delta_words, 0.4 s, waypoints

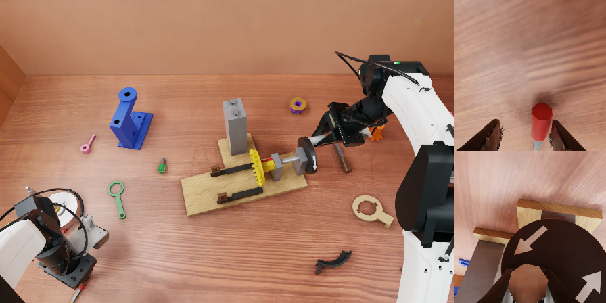R 182 645 390, -58 82 1, 23 18 -96, 21. L -382 725 100, -12 98 -16, 90 4 -43, 36. Camera 754, -5 87 49, 100 6 0

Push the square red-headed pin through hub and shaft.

R right 0 tipaway 0 close 21 L right 10 down 12 near 7 cw 1 tipright 2 open 1
